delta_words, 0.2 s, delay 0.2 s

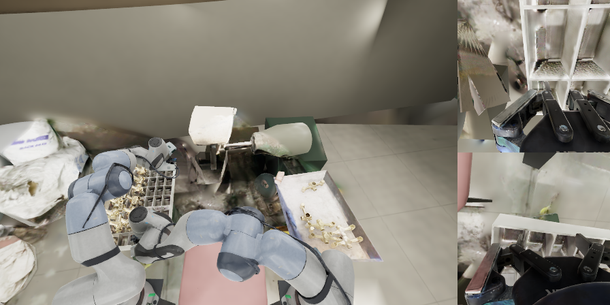R -401 1102 322, -17 99 -1, -94 -16 -29, 88. L -403 1136 833, -5 97 26, -100 -3 -9, 24. Camera 1672, 1 77 64, 100 -1 0

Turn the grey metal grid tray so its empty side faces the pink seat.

R right 6 up 3 near 7 tipnear 1 ccw 1 L left 7 up 7 away 1 tipaway 0 close 1
